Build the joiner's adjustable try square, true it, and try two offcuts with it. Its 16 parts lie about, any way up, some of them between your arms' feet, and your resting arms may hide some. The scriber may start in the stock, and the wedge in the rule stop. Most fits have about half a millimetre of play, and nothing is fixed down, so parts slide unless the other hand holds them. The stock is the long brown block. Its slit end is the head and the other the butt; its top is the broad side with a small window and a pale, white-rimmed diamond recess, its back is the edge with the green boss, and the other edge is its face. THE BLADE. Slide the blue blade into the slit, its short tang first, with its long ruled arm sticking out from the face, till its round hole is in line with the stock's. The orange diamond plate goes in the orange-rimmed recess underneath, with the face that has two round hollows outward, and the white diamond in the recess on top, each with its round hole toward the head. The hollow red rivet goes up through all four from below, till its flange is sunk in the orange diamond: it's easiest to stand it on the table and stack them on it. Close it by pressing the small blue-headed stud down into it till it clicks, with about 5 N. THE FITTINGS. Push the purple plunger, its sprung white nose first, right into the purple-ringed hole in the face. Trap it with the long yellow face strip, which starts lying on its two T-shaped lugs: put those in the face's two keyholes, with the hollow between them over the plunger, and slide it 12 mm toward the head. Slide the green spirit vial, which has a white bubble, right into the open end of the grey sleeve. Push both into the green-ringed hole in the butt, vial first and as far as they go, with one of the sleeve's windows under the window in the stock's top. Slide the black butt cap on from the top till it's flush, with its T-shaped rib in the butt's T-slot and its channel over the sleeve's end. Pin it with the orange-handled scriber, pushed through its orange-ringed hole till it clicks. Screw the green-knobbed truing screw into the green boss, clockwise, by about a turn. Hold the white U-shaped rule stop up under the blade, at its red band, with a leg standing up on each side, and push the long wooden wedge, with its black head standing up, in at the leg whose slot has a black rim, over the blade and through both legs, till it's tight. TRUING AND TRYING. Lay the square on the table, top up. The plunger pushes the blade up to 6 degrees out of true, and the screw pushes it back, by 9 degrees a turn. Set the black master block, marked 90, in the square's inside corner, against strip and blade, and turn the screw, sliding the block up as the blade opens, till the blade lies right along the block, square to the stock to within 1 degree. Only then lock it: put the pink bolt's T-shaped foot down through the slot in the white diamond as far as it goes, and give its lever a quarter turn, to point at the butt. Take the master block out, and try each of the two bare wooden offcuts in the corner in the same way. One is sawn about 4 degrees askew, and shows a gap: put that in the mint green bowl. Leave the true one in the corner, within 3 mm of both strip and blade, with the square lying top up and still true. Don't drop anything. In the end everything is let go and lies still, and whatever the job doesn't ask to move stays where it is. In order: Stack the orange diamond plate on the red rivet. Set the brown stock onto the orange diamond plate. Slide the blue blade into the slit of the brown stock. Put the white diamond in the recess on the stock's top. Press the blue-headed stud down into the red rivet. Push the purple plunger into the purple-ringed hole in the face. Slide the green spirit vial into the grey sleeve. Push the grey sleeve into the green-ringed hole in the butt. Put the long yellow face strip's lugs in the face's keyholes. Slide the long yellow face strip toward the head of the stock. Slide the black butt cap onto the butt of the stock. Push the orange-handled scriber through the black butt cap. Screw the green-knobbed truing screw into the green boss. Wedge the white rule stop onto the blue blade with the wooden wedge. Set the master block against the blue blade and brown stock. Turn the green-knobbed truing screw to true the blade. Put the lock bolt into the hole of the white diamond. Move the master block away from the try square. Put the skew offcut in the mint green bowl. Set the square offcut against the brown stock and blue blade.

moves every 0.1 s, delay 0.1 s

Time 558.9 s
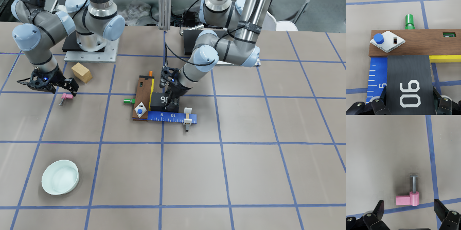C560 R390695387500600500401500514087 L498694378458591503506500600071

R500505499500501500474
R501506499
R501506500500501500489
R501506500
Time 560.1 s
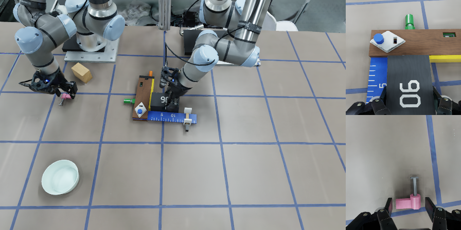C560 R390698387500600500401500516061 L498694378458591503506500600071

R500505500
R500505500
R501504500
R501504500
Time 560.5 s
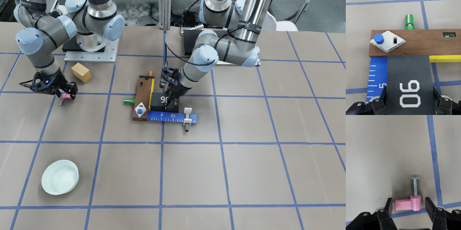C560 R390699387500600500401500516061 L498694378458591503506500600071

R501503500
R500503500
R500502500
hold
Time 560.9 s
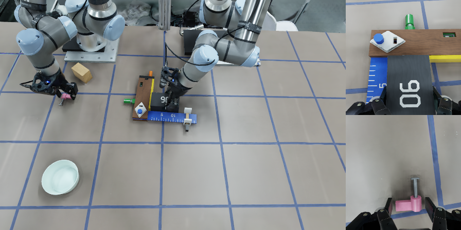C560 R390700387500600500401500516061 L498694378458591503506500600071

hold
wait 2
R501501500500500500460
R501501500500500500460
R500500500500500500460
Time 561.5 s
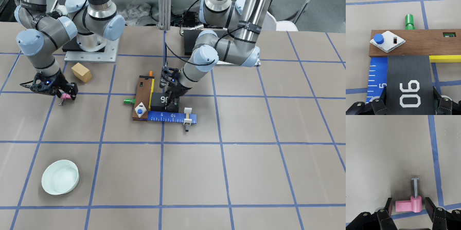C560 R390700387500600500401500516061 L498694378458591503506500600071

hold
R500500500500500500460
R500500500500500500460
R500500500500500500460
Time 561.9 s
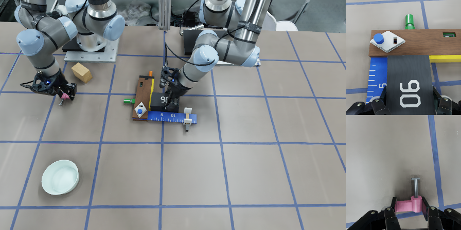C560 R390700387500600500401500516045 L498694378458591503506500600071

R500500500500500500460
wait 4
R500485500
R500470500
R500455500
R500445499
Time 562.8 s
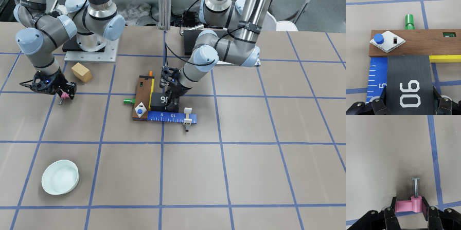C560 R391697387500600500401500516045 L498694378458591503506500600071

R500455499
R500468500
R500481500
R500490500
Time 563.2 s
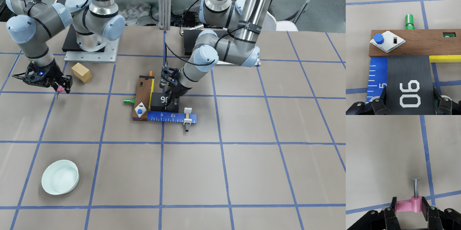C560 R391687387500600500401500516045 L498694378458591503506500600071

R500494499
R500496499
R500498499
hold
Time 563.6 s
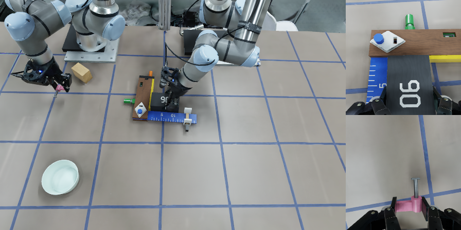C560 R391685387500600500401500516045 L498694378458591503506500600071

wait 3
R500500499
R501500497500502500490
R503499493500504500490
R505498488500506500490
R507497482501509500490
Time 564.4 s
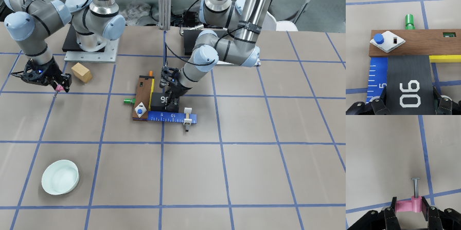C560 R391685386500600500402500518045 L498694378458591503506500600071

R510497477501512500490
R513497472501514500490
R517497467501517500490
R521497463501519500490
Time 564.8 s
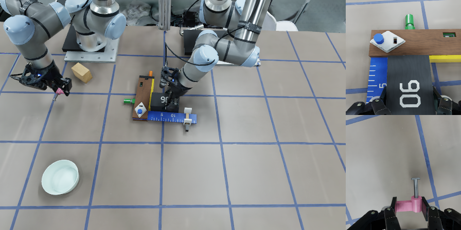C560 R393684381500600500403500526045 L498694378458591503506500600071

R525497459501521500490
R529498456501522500490
R534500454501524501490
R539501452502525501490
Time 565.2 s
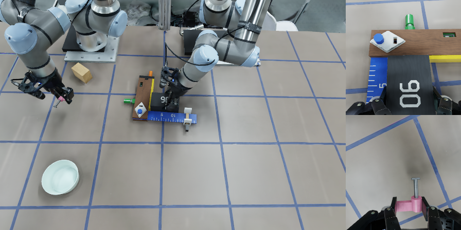C560 R399683371500600501409499542045 L498694378458591503506500600071

R544503450502526501490
R549505450501527501490
R554507450501527502490
R559509452501528502490
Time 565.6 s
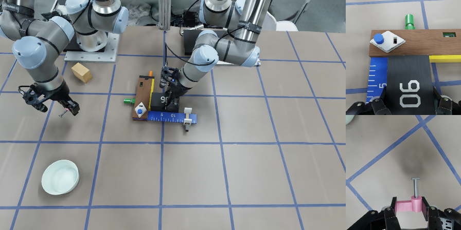C560 R408683359499600502420498560045 L498694378458591503506500600071

R563511454501528502490
R566513457500528502490
R569515460500527502490
R570516463500526502490
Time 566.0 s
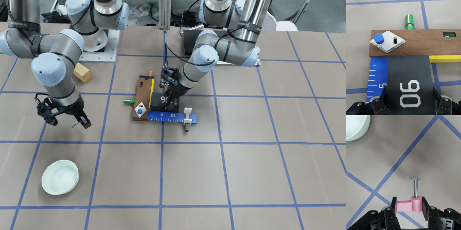C560 R425686346498600502439497579045 L498694378458591503506500600071

R571517467500525503490
R570518471500524503490
R569518476500523503490
R566518480499522502490
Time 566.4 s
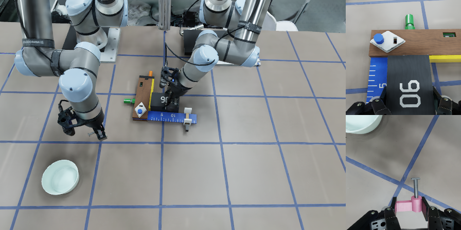C560 R440690338497600503454496589045 L498694378458591503506500600071

R562517484499520502490
R557516487499518502490
R550515490499516502490
R543513493500513501490
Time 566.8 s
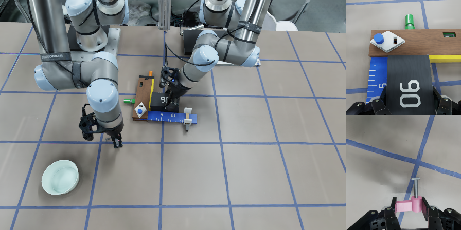C560 R455693333496600502470496595045 L498694378458591503506500600071

R534511495500511501490
R524508497500508501490
R515506499500505501490
R508504500
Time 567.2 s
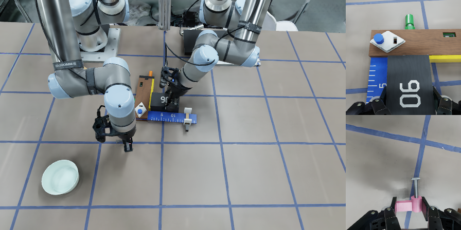C560 R465696332495600502481497598045 L498694378458591503506500600071

R504503500
R501502500
hold
hold
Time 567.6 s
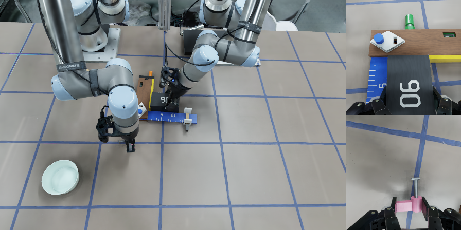C560 R466697332495600502482497598045 L498694378458591503506500600071

hold
R500501500
R500502500
R500502500
R500503500
R500503500
R500504500
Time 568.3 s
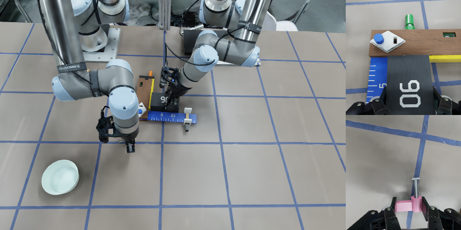C560 R465697332494600503482496598045 L498694378458591503506500600071

R500504500
R500504501
R500504501
R500504501
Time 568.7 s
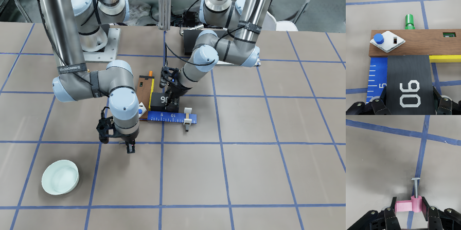C560 R466698332494600503482496598045 L498694378458591503506500600071

R500504501
R500503501
R500503501
R500502501
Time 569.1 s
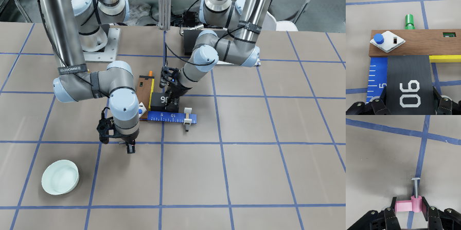C560 R466699332494600503482496598045 L498694378458591503506500600071

R500502500
hold
hold
hold
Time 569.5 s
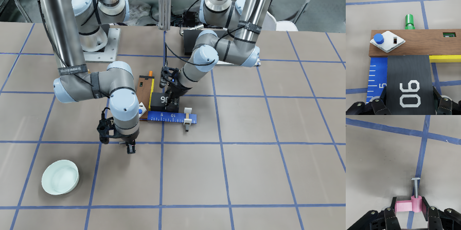C560 R466700332494600503482496598045 L498694378458591503506500600071

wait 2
R500500500500500500518
R500500500500500500518
R500500500500500500518
R500500500500500500518
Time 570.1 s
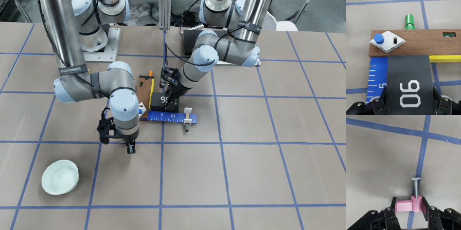C560 R466700332494600503482496598047 L498694378458591503506500600071

R500488500500500500513
R500475500
R500458500500500500524
R500443499500500499524
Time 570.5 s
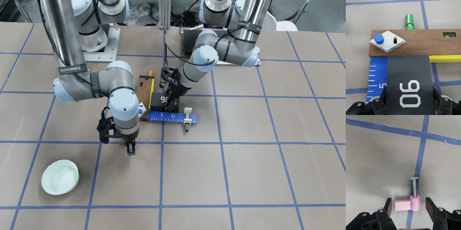C560 R465698332494600503482496598063 L498694378458591503506500600071

R500451499500500499524
R500464500500500500524
R500478499499500500510
R500487499
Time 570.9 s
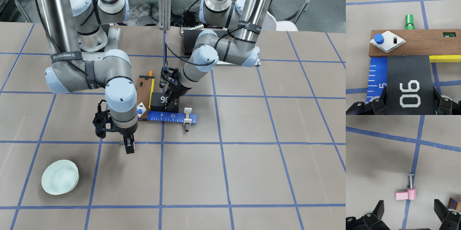C560 R466687332495600503482496598086 L498694378458591503506500600071

R500493499
R500495499
R500496499
R500498499
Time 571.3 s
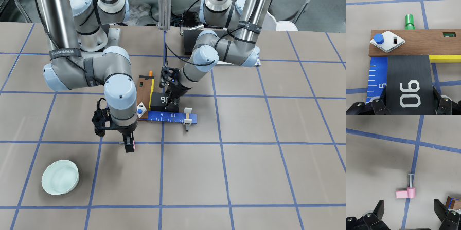C560 R465685332494600503482496598087 L498694378458591503506500600071

hold
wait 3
R497499504502500498500
R487492513505499495500
R474481527510498489500
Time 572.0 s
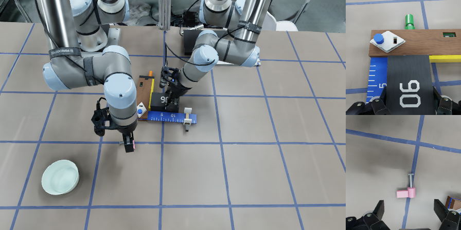C560 R465684332495600503481496598087 L498694378458591503506500600071

R461469544514497481500
R453456560516497473500
R452444572516498466500
R457435579513500460500
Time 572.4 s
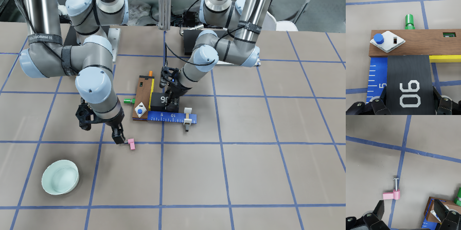C560 R457678341508599513478489597087 L498694378458591503506500600071

R465430579508502456500
R476429573503505456500
R485433562498507458500
R492442548496508464500
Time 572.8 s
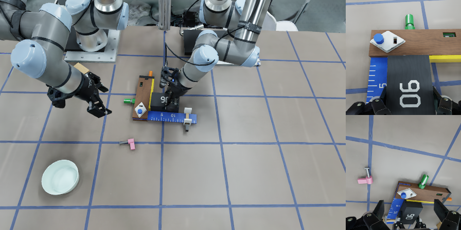C560 R447659362545587520475490596087 L498694378458591503506500600071

R496456534495507473500
R499471521496505482500
R500484512497503490500
R500492506499502495500
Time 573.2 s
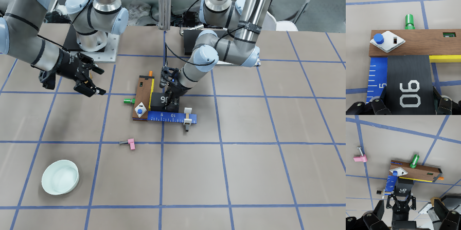C560 R447650369563576515479499598087 L498694378458591503506500600071

R500497503
R500499502
hold
hold
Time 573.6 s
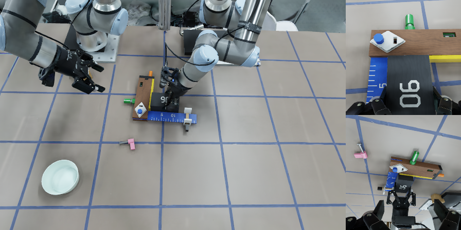C560 R447648370565575513480500598087 L498694378458591503506500600071

hold
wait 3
L500500500500501500517
L500500500500501500517
L500500500500501500517
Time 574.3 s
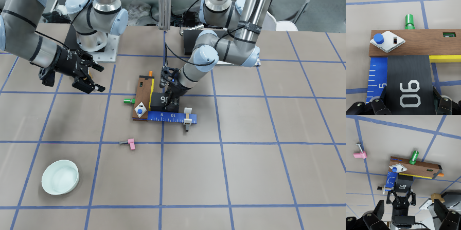C560 R447648370565574513480500598087 L498694378458591503506500600071

L499500499500500500517
L499482499500500500513
L500465499
L500453499
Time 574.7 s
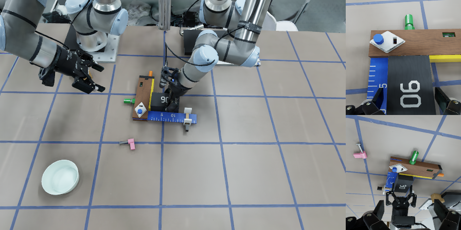C560 R447648370565575513480500598087 L498692377458591503506499600088

L500447500
L500459500
L500471500
L500484500
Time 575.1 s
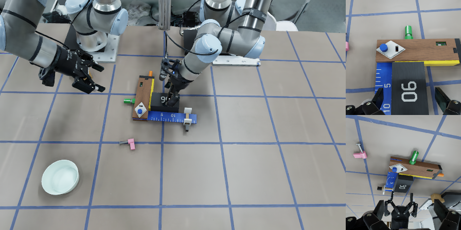C560 R447649370565575513480500598087 L498682377458591503506500600088

L500491500
L500496500
L500498500
hold
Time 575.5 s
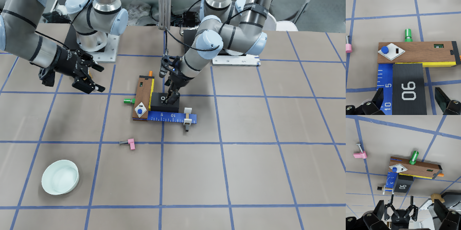C560 R447648370565575513480500598087 L498679377458591503506500600088

hold
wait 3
L496501494499499502500
L485503475498496506500
L469507450498492512500
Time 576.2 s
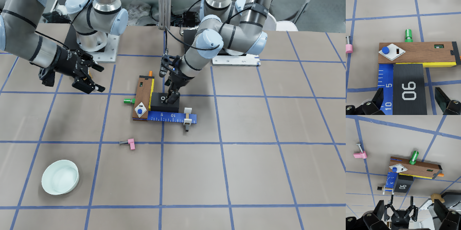C560 R447648370565575513480500598087 L497679376457590502506500600088

L453512423497487518500
L441519402497484524500
L435527393497483528500
L435533395498484530500
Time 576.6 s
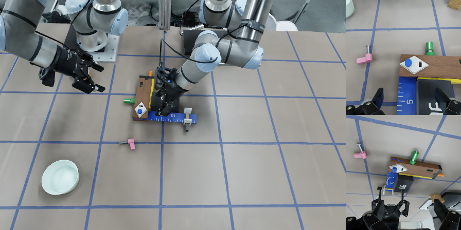C560 R447648370565574513480500598087 L485682357444582494494503600088

L441537408499487529500
L451537426499490526500
L465531448500493520500
L478523468500496514500
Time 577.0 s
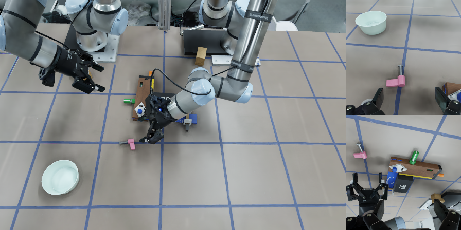C560 R447648370565574513480500598087 L471690336427567487483501599088

L488514482500498508500
L494508491500499504500
L498505496
L500503498
